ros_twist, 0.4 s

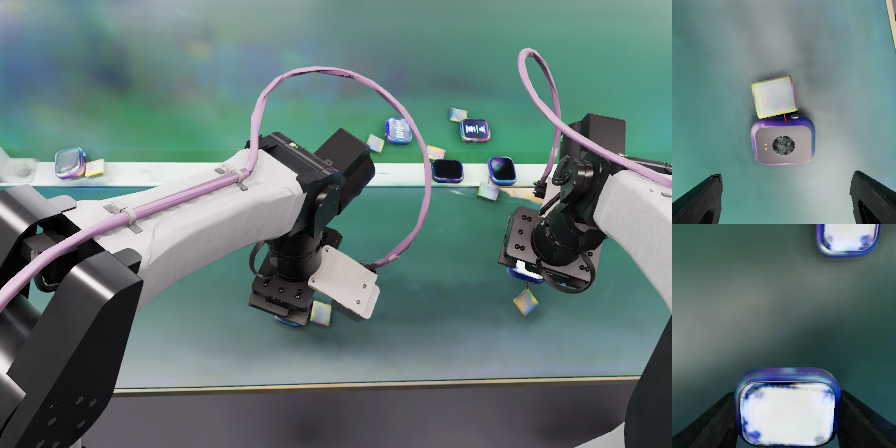R 297 -301 78, 16 -6 -99, -36 -93 0, 49. L 267 -3 72, -1 -3 -100, -92 39 0, 67. Camera -7 2 715, 50 -7 -86, -4 -100 6

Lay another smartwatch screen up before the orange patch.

right_twist: {linear: {x: -0.014, y: -0.136, z: -0.066}, angular: {x: -0.02, y: 0.01, z: -0.23}}
right_gripper: {position: 0.040}
left_twist: {linear: {x: -0.001, y: 0.003, z: 0.001}, angular: {x: -0.01, y: 0.01, z: 0.01}}
left_gripper: {position: 0.068}
